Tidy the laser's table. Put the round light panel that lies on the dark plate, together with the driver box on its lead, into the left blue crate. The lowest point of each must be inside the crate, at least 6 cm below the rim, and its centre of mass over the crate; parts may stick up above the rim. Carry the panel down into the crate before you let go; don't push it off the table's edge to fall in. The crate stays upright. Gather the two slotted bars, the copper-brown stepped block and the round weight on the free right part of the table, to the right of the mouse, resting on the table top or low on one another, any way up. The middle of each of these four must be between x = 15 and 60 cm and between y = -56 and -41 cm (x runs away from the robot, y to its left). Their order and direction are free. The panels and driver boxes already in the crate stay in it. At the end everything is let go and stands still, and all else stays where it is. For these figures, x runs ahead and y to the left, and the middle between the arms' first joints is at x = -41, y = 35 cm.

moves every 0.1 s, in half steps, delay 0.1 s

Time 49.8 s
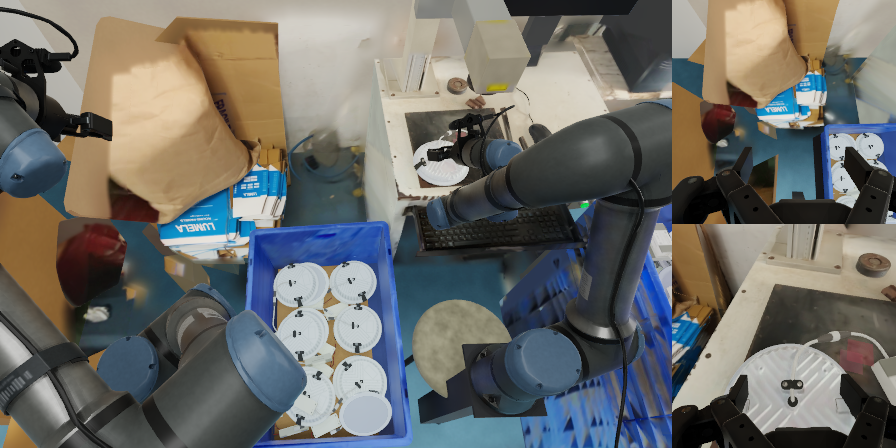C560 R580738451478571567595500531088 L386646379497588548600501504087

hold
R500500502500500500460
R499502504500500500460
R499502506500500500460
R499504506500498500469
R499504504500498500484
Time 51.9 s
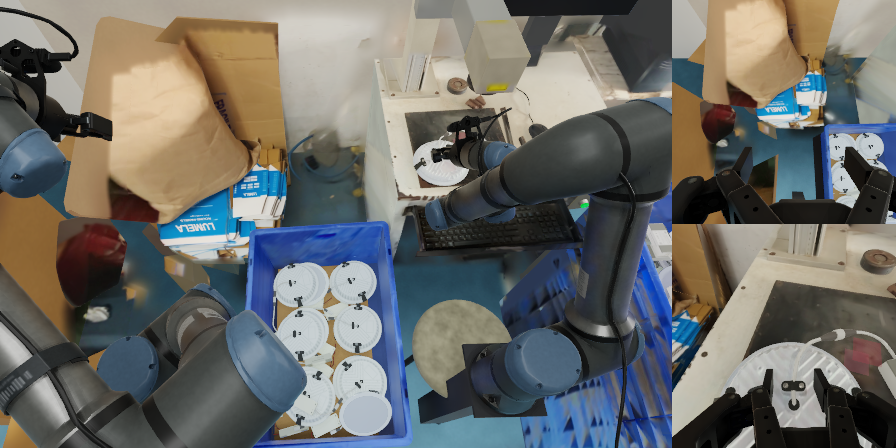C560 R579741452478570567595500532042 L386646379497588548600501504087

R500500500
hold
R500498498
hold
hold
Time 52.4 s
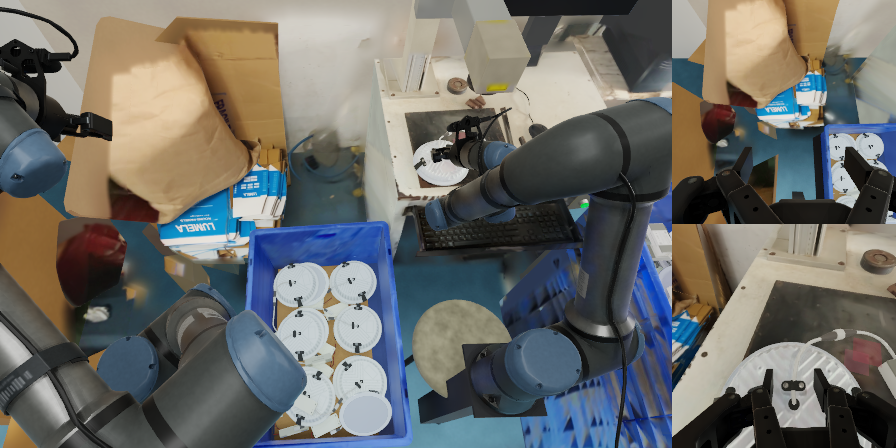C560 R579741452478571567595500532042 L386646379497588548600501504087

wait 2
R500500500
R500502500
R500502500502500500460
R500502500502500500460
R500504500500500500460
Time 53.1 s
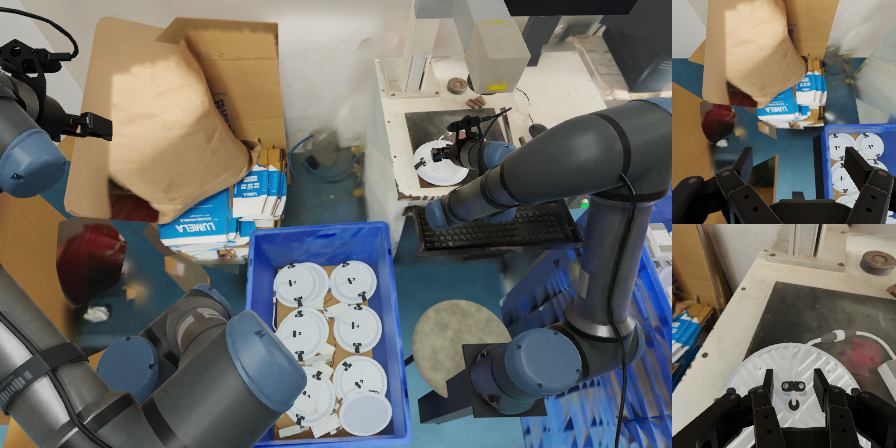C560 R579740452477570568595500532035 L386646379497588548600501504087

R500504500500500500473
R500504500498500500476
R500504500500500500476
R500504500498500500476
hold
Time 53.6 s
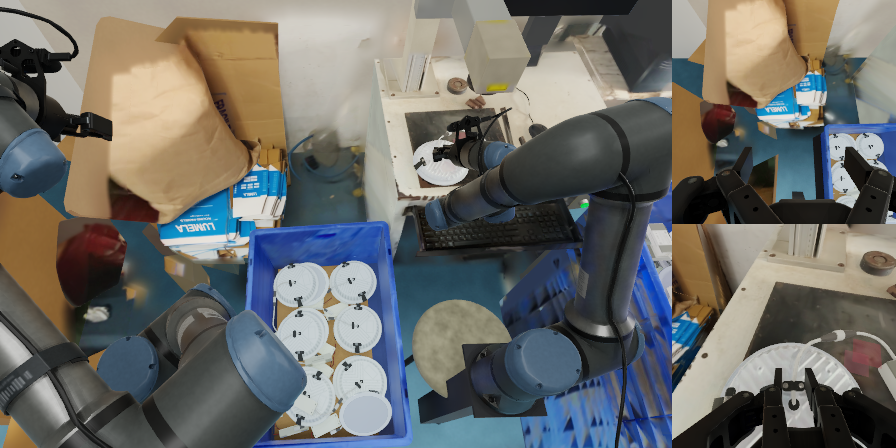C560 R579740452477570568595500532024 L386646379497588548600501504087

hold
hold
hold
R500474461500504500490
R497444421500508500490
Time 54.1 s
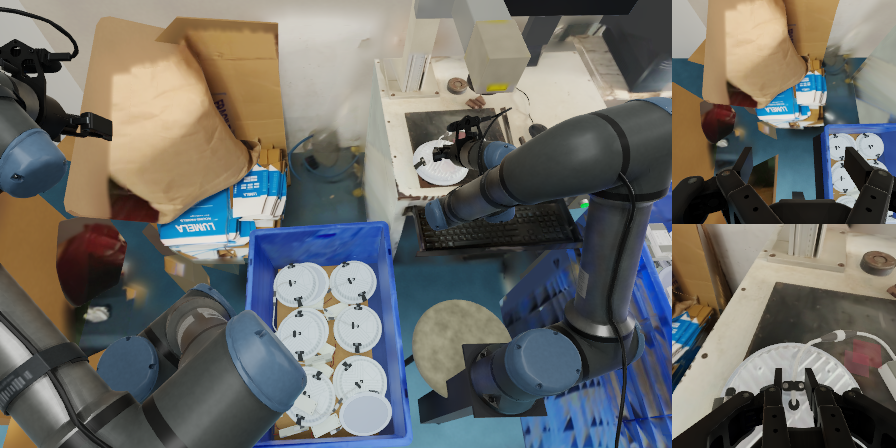C560 R579740451478570567595500532024 L386646379497588548600501504087

R493416395502510500490
R490414401502510500490
R486408408500508500490
R481402413500510500490
R476394422502510500490
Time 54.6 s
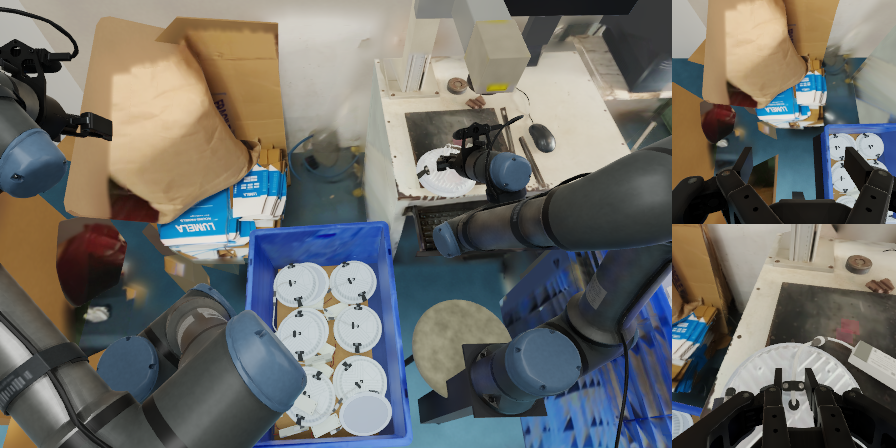C560 R577723430483571568597500525024 L386646379497588548600501504087

R473392427502510500490
R467388434502510500490
R463388435500510502490
R455392433501510502490
R452396430501508502490
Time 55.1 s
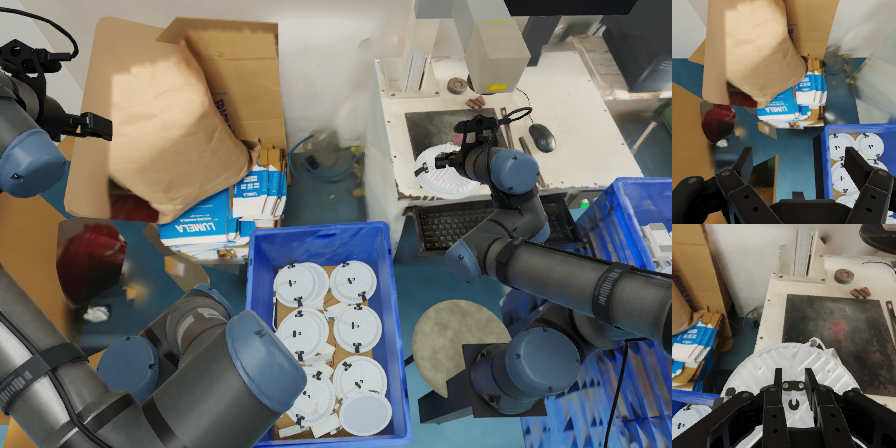C560 R570699413488571569599500517024 L386646379497588548600501504087

R445404424502510500490
R442410419502510500490
R437418414502510500490
R436424412501508502490
R456452444501506502490
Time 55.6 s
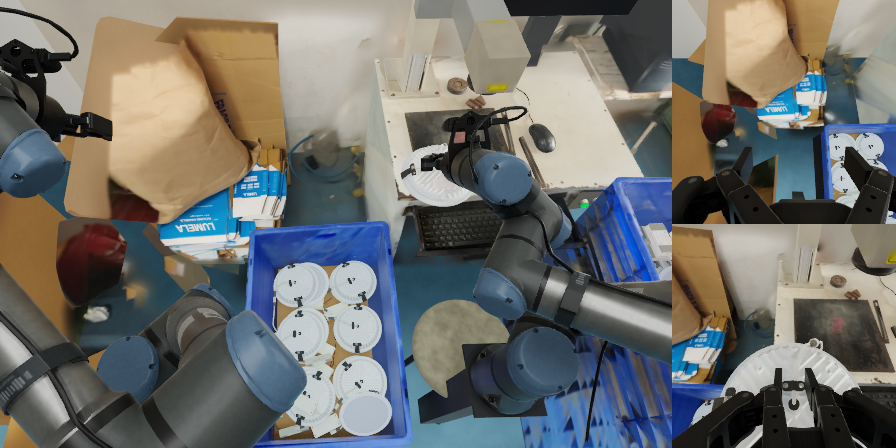C560 R558679395494571570600499510024 L386646379497588548600501504087

R481476479
hold
hold
hold
hold
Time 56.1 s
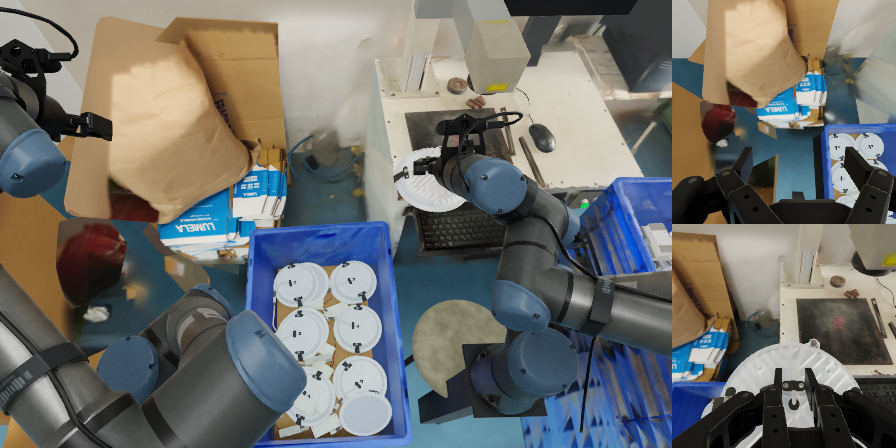C560 R554675390494570571600500508024 L386646379497588548600501504087

hold
hold
hold
hold
hold
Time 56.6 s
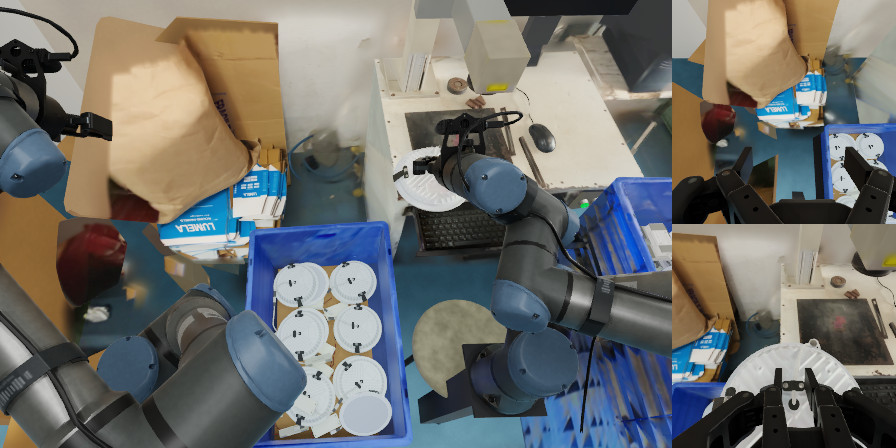C560 R554675390494570571600500508024 L386646379497588548600501504087

R490508500
R459532500
R418566498498496500490
R382604493498494500490
R364634482498492500490
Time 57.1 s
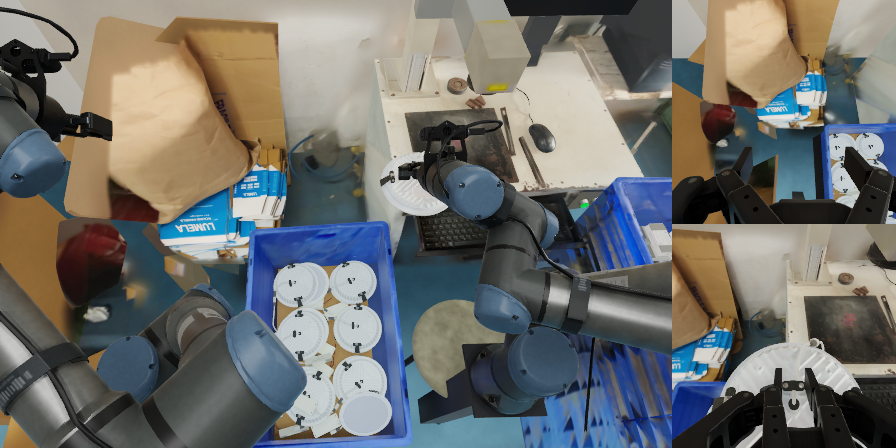C560 R544682390493570571600500509024 L386646379497588548600501504087

R360658467498492500490
R370670453499492498490
R389674439500492498490
R413670435500492498490
R440652435500492500490
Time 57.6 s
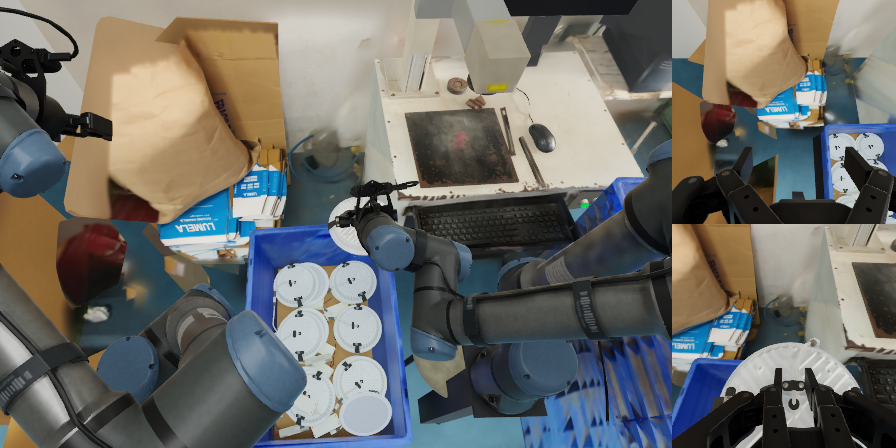C560 R515718381489571570599500515024 L386646379497588548600501504087

R463628443500492500490
R481594454502494500490
R491558471
R497526487
R501508496
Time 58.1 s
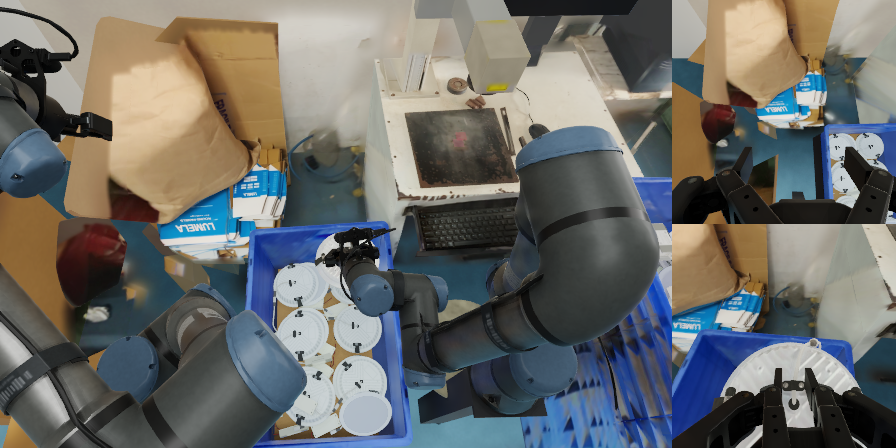C560 R508741370486570570598500519024 L386646379497588548600501504087

hold
hold
hold
R496502499
R482512500
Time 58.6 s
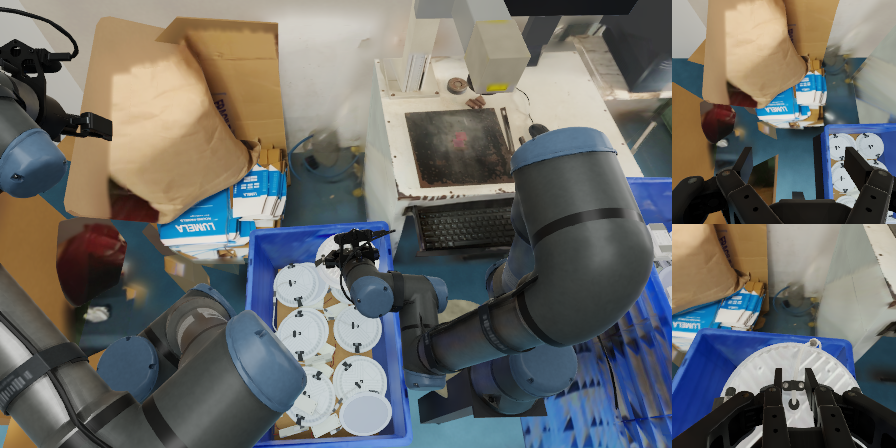C560 R508742370486570570598500519024 L386646379497588548600501504087

R459528498
R437546497
R421564495
R411584494
R407606493
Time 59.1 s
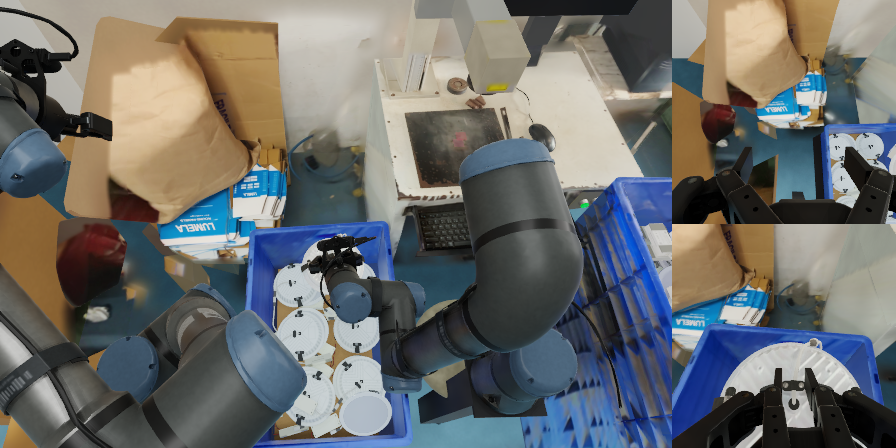C560 R496751369486570570598500519024 L386646379497588548600501504087

R409628492
R416648491
R426664490
R440676491
R459684492
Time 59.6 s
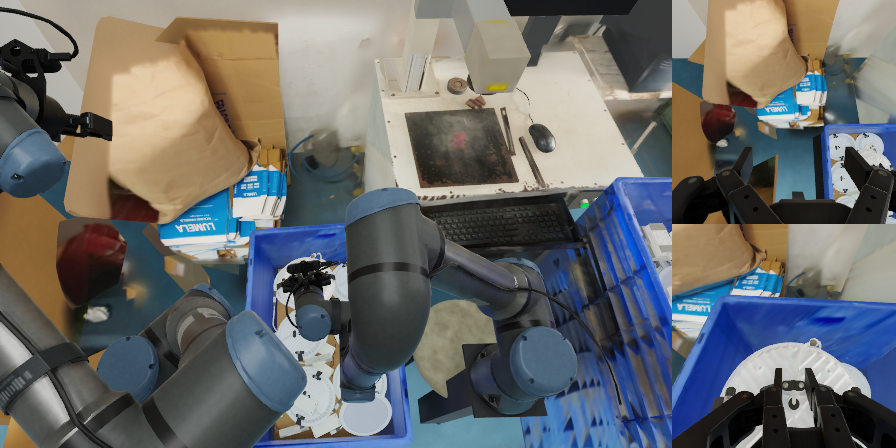C560 R477782368486570570598500519024 L386646379497588548600501504087

R477684492
R494680492
R508666494
R518648494
R524620496
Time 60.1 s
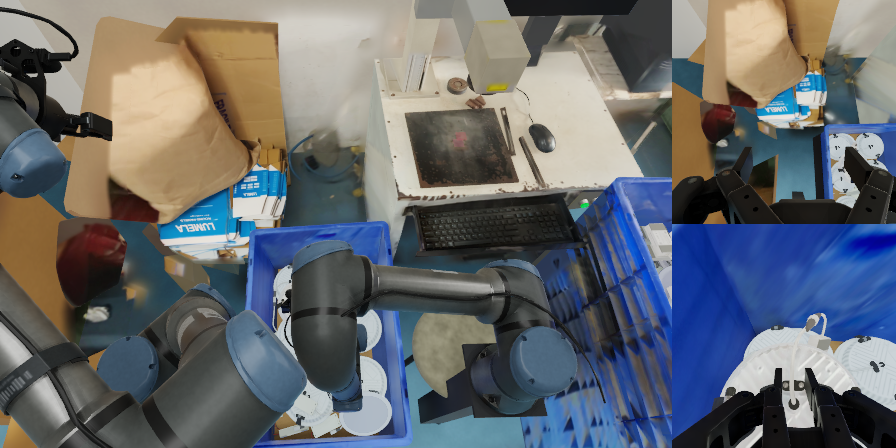C560 R474823366486570570598500519024 L386646379497588548600501504087

R521590497
R515556500
R506524500
R502508499
hold
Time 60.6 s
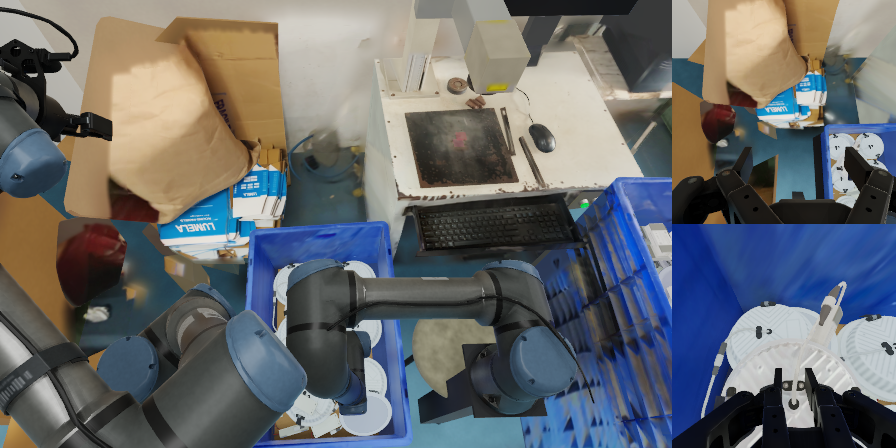C560 R477838366486570570598500519024 L386646379497588548600501504087

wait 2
R500504498
R500506498
R502508500
R502506500
R500506500
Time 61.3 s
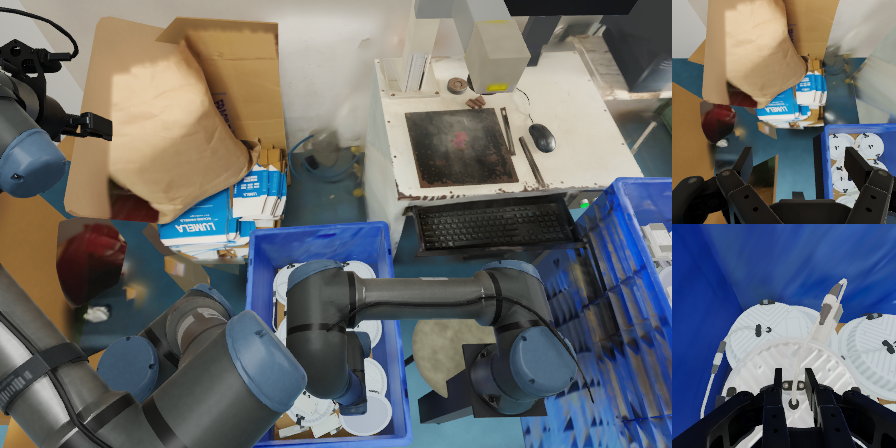C560 R477839365486570570598500520024 L386646379497588548600501504087

R500506500
R500506502
R502506500
R500506500
R502506500
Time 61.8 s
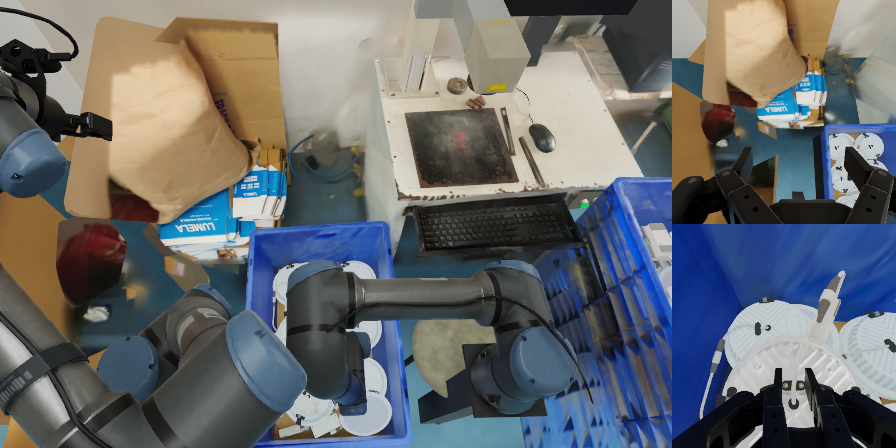C560 R477840365486570570598500520024 L386646379497588548600501504087

R500500500
R500500500
hold
hold
hold
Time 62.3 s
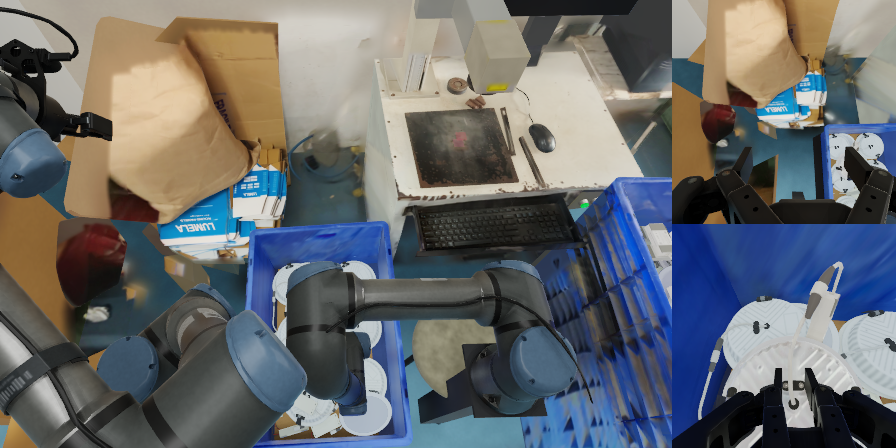C560 R477840365486571569598500520024 L386646379497588548600501504087

R498498500500500500518
R498498500500500500518
R498498500500500500518
R498498500500500502512
hold
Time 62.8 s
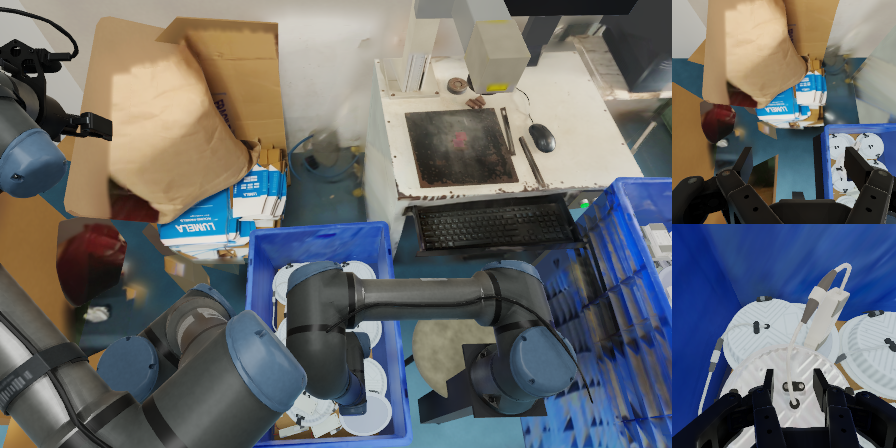C560 R477840365486571569598500519041 L386646379497588548600501504087

R500500500
hold
hold
hold
hold
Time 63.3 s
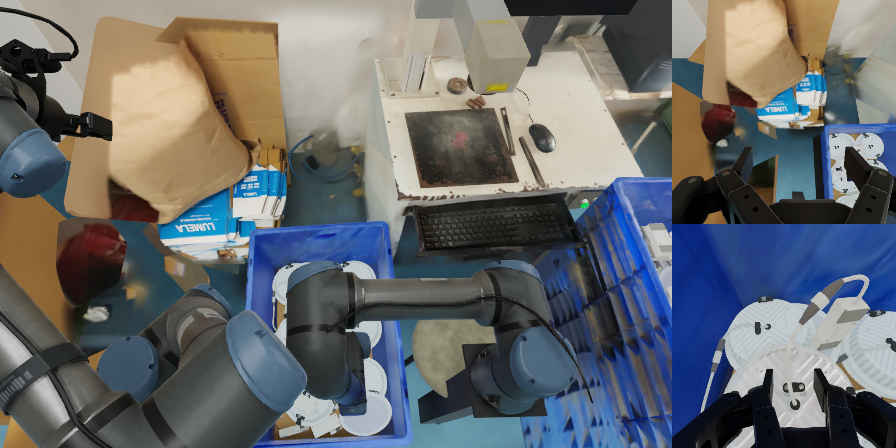C560 R477840365486571569598501520042 L386646379497588548600501504087

hold
R502454500498502500500
R502408500496502499500
R501372502494504499500
R503374503494504500500
R527380509492504500500
R548386514492502500500
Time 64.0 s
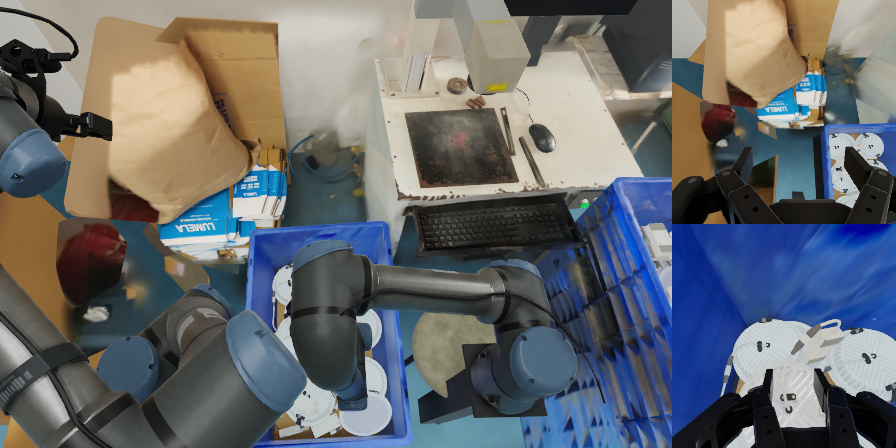C560 R478822365488573567598500518042 L386646379497588548600501504087

R567394519494502499500
R571398520494504500500
R579404522494504500500
R582408525492504500500
R586414526494504500500
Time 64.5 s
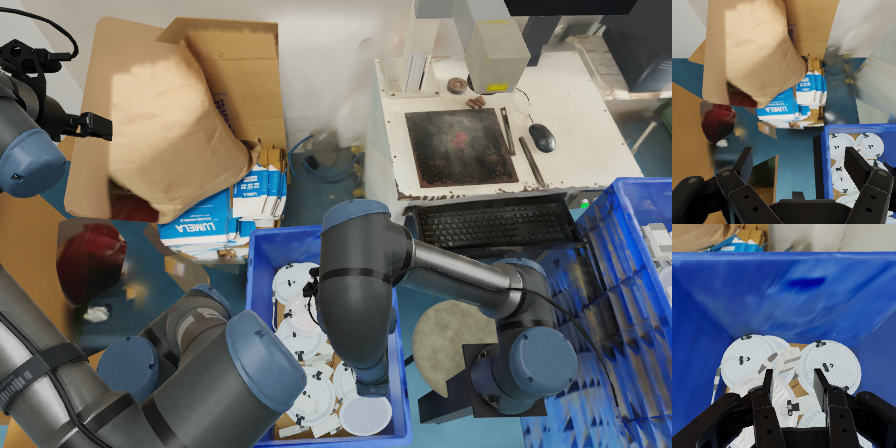C560 R494796370490577563599501515042 L386646379497588548600501504087

R588414526494504500500
R590418527494504500500
R592418527494502500500
R594420528494502500500
R596420528494502500500
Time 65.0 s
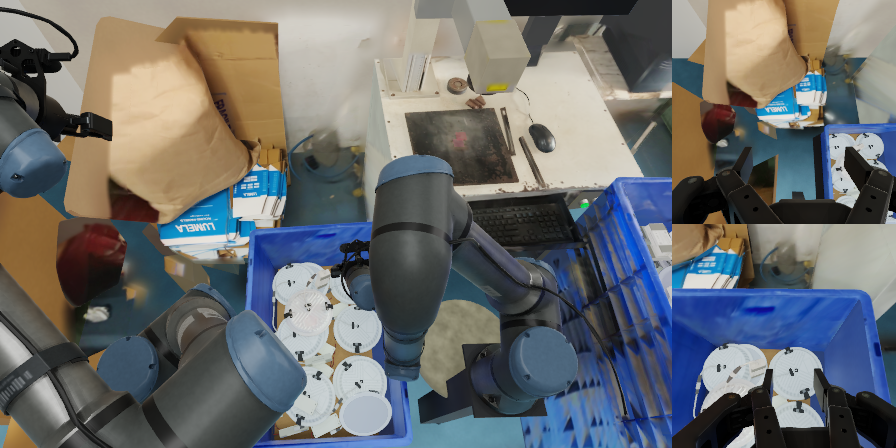C560 R515777376492580559599501512042 L386646379497588548600501504087

R596422528494504500500
R597424526492504498500
R598426527492504498500
R600428529494504500500
R602432530494504500500
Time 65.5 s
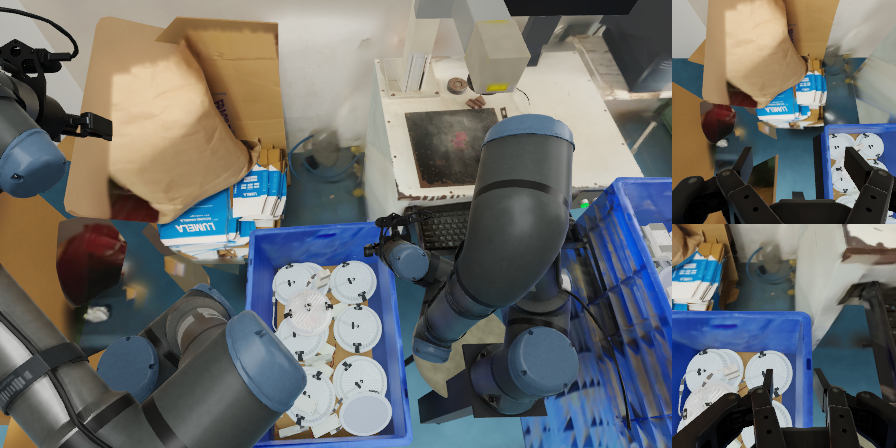C560 R538760382494584554600501510042 L386646379497588548600501504087

R602432530494504500500
R602430530494502499500
R602430528494502500500
R602430528494504500500
R600430529494504500500
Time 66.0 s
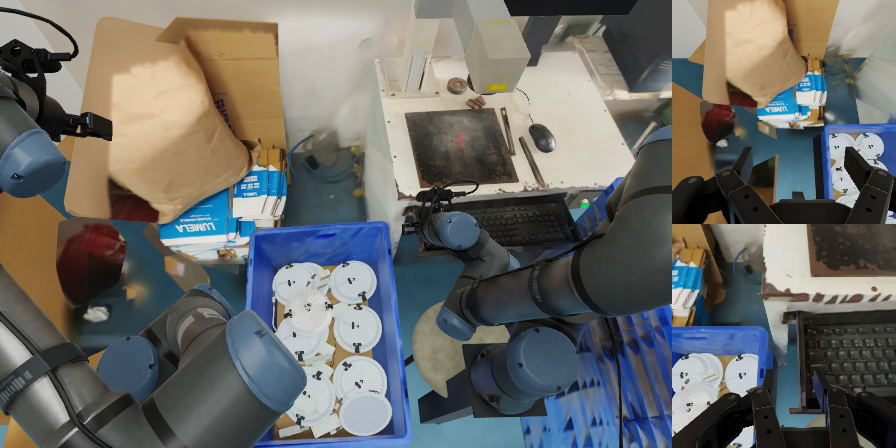C560 R561744388496586550600501507042 L386646379497588548600501504087

R599428531494504499500
R600428529494502499500
R602428530494504500500
R602430530494504500500
R601428532494504500500
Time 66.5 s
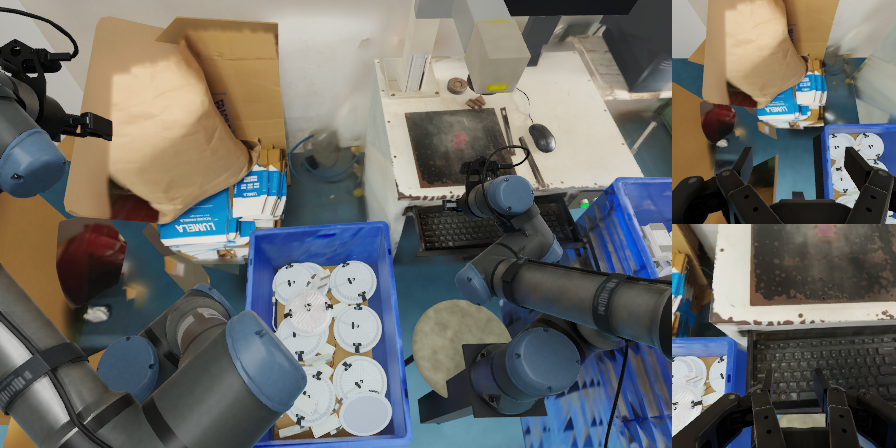C560 R585729395498589545600501504042 L386646379497588548600501504087

R602428530494504499500
R565454518
R527480509
hold
hold
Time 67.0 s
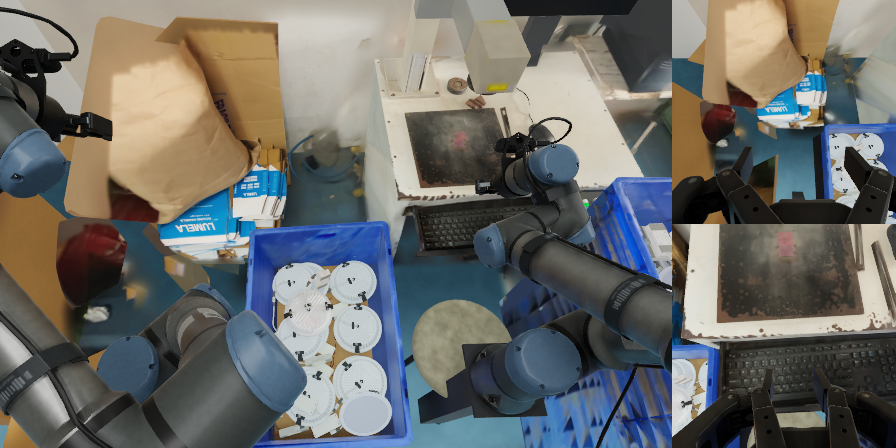C560 R600719399499591542600500502042 L386646379497588548600501504087

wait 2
R504498509
R515498533498498500500
R533502566498496500500
R554512598496494499500
R581526621496492501500
R609542634496492501500
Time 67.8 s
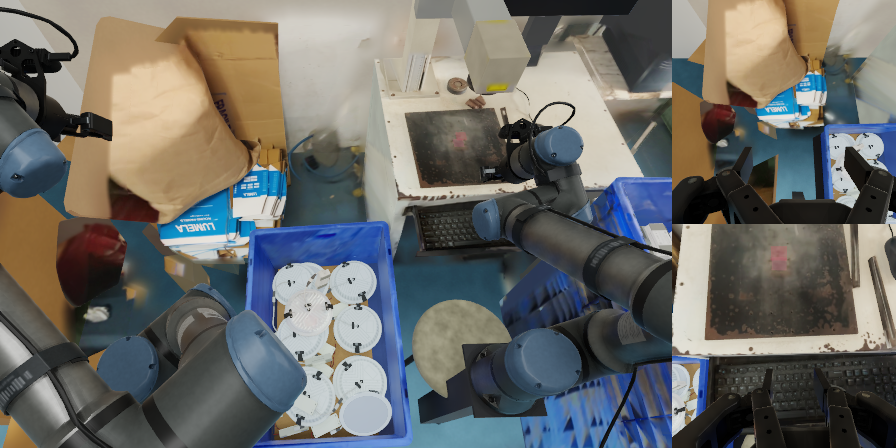C560 R606720412498591541600500505042 L386646379497588548600501504087

R637560637500492502500
R656576626502492500500
R665584605502492500500
R655584580502494499500
R630572555502496499500
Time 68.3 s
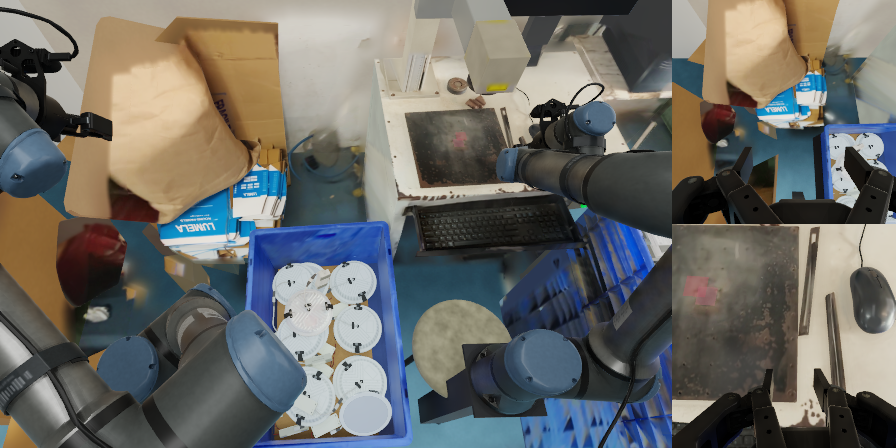C560 R639734440495591541599500511042 L386646379497588548600501504087

R585550530
R540522512
R510506502
hold
hold
